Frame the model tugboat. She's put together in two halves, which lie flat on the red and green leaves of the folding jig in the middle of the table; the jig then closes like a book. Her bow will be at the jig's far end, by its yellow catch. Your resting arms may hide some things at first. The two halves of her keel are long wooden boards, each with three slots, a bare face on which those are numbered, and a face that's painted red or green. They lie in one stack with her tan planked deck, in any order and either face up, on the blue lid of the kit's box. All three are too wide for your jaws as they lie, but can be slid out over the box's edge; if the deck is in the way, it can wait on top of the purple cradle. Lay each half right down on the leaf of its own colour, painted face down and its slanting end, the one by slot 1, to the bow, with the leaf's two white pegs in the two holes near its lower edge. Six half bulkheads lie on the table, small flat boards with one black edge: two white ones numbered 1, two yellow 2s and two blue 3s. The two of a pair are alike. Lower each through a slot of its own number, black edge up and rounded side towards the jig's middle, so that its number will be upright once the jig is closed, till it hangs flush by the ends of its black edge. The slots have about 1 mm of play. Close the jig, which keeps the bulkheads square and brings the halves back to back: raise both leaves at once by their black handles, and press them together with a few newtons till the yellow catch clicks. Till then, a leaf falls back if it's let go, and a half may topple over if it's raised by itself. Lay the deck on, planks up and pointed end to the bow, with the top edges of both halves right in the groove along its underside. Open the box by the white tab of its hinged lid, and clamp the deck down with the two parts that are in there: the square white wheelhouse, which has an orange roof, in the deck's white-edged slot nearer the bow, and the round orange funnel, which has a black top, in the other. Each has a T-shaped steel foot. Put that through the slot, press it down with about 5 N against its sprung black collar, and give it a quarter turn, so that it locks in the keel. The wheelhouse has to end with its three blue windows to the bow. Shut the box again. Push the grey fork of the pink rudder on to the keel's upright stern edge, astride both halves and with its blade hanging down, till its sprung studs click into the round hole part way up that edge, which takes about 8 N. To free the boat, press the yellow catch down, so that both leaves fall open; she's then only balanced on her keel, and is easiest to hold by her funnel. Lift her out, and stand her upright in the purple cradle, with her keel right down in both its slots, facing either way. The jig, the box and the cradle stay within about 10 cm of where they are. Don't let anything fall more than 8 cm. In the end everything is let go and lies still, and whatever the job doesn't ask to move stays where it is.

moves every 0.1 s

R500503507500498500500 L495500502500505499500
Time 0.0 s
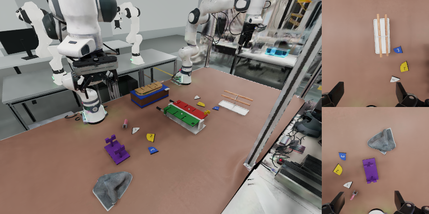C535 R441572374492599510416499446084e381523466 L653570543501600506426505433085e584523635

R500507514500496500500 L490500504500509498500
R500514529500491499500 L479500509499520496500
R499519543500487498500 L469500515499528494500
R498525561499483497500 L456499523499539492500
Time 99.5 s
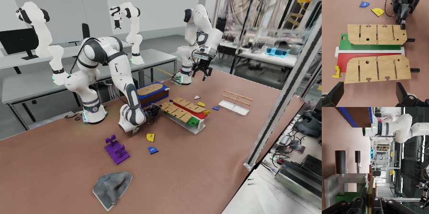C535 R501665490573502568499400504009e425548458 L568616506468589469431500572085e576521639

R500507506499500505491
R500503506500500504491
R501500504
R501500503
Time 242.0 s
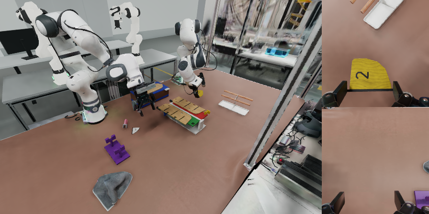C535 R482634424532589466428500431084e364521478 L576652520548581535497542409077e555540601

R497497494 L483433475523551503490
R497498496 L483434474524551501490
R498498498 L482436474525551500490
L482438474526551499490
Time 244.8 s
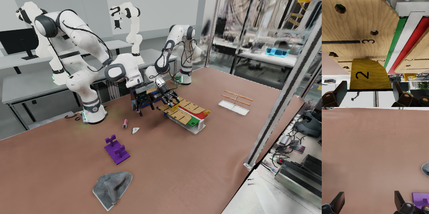C535 R481633423533588466429499430084e363521478 L529654478560556443571496570077e544548597

L501492485496502498490
L501492486496502498490
L501492486496502498490
L502493486496501498490
L502493488497500499490
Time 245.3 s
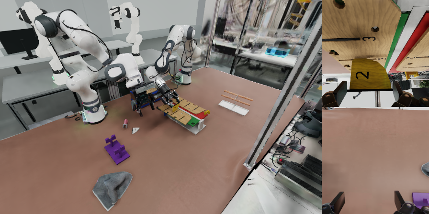C535 R481633423533588466429499430084e363521478 L530653477560555441572496569077e544548596

L500495490
L499496493
L499498496
L499499499
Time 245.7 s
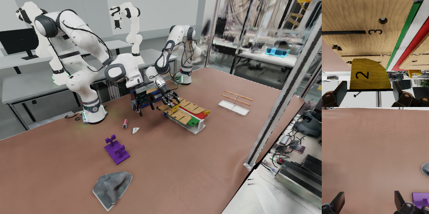C535 R481633423533588466429499430084e363521478 L530653474559554440572497569077e544549595

hold
L501499502
L502498502
L501498502
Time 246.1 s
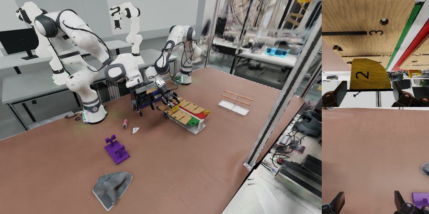C535 R481633423533588466429499430084e363521478 L530653474560554440572497570077e544549595

L501499501
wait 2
L501502501499501500490
L502504500
L502504501
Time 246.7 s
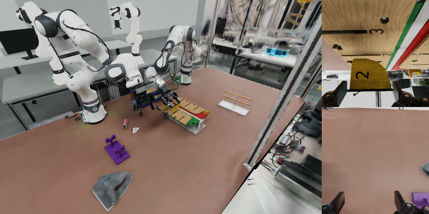C535 R481633423533588466429499430084e363521478 L530652474560553440572498570077e544549595

L502505502
L502504502
L502503502
L502502501
L502502502
L502502502
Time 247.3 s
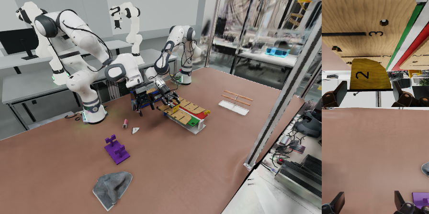C535 R481633423533588466429499430084e363521478 L530653474560553440572497569077e544550595

L502502501
hold
hold
hold
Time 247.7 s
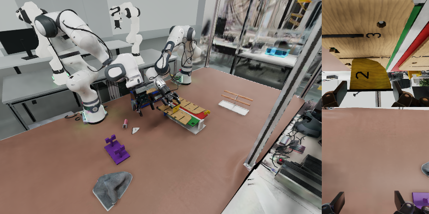C535 R481633423533588466429499430084e363521478 L531654474560553440572497569077e544550595

hold
L499498501
L499498501
L500498501
L500498501
L500498501
L500498501
L500498501
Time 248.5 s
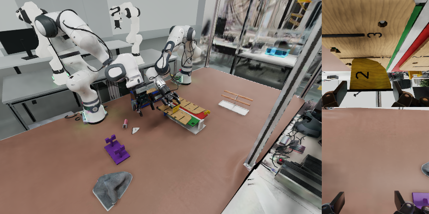C535 R481634423533588466429499430084e364521478 L530654474559553440572498569077e544550595

hold
hold
hold
L500502501
L499504500
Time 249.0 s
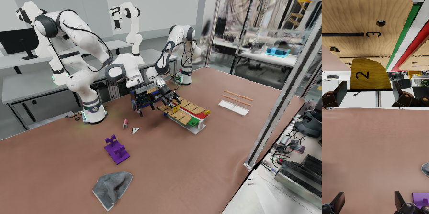C535 R481634423533588466429499430084e364521478 L530654474559553440572498569077e544549595

L499505500
L499506500
L499505499
L499504499
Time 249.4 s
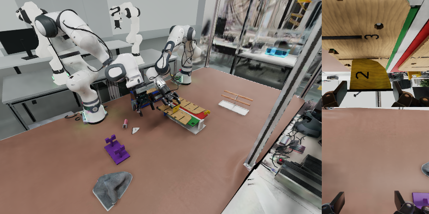C535 R481634423533588466429499430084e364521478 L531654475559553440572497569077e544549595

L499504498
L499504498
L499504498
L499503498
L499503498
L499503498
L498503498
L498503498
L498503498
L498503498
L498503498
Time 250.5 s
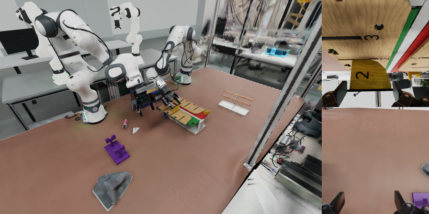C535 R481634423533588466429499430084e364521478 L531655475560553439572498569077e544550595

L498502498
L498501499
L499498498
L500496499
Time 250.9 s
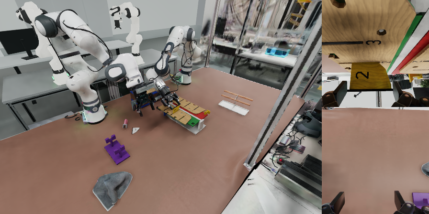C535 R481634423533588466429499430084e364521478 L530656474559553439573497569077e543551594

L500495500
L501496500
L502497501
L502498502
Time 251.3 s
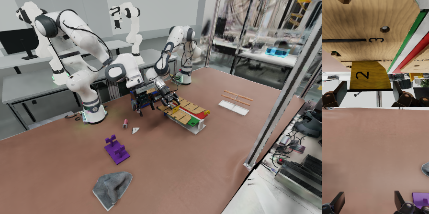C535 R481634423533588466429499430084e364521478 L530656474559553439573498569077e543551594

L502498502
L502498502
L502498502
L502498502
L500502500
L498506498
L496509496
L494513494
L492517492
L490520491
L491522491
L492522493
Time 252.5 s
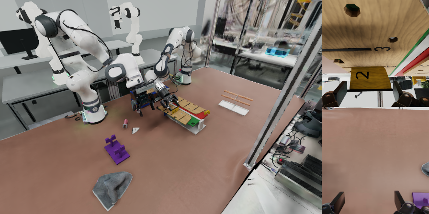C535 R481634423533588466429499430084e364521478 L529659472559553439573497569077e542553593

L492519493
L493516494
L494513495
L496511496
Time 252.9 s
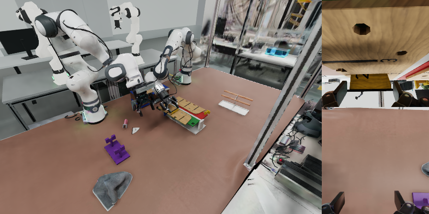C535 R481634423533588466429499430084e364521478 L528662471559553439573497569077e541556591

L496508497499499500514
L496506497499499500509
L497506498499499500509
L497506498
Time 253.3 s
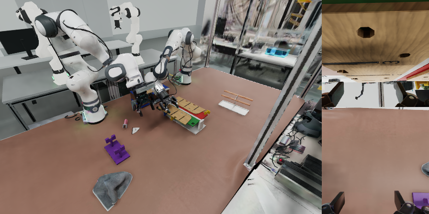C535 R481634423533588466429499430084e364521478 L527663471559553439573498569086e541556591

L497506498
L498505499
L499502499
hold
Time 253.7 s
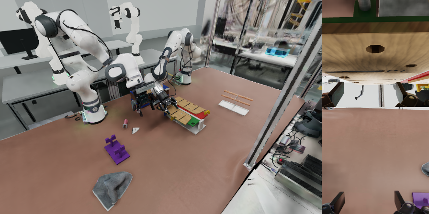C535 R481634423533588466429499430084e364521478 L526664471560553439572498569086e540558590

L501498500
L501498500
L501498501
L501499501
L501499501
L501499501
L501499501
L501499501
L501499501
L501499501
L501499501
L501499501
L501499501
L501499501
L501499502
L501499502
L501500502
L501500502
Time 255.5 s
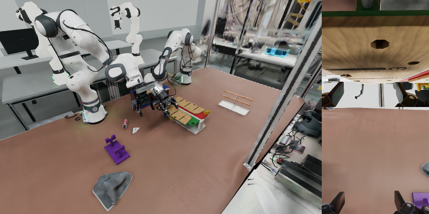C535 R481634423533588466429499430084e364521478 L526664470560552439572498569086e540558590

L501501502
L501501502
hold
hold
hold
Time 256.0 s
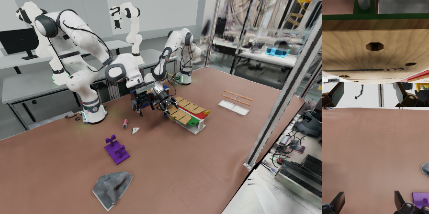C535 R481634423533588466429499430084e364521478 L527664471560553440572498569086e540558590

hold
hold
R503503499502504498500 L500492500
R506506498505508496500 L500484500
R513513496509516493500 L503472506
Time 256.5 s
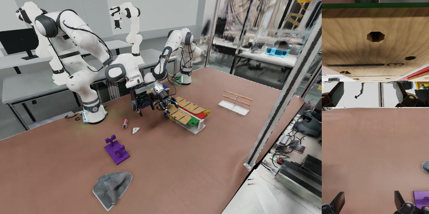C535 R481634423533589467426502433084e365521478 L527662470560552439572498569086e541556591

R521519494513522491500 L507463513
R528527492518531487500 L515462531
R533534490521538485500 L523465547
R527540493525544484500 L532468566
